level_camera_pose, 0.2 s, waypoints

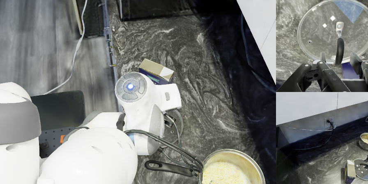R 64 871 458, 23 93 28, -80 2 60, 48. Camera 943, 0 85 53, 100 0 0
R516718364523593528420502560048

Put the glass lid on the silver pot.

R516719365523593529421500561048
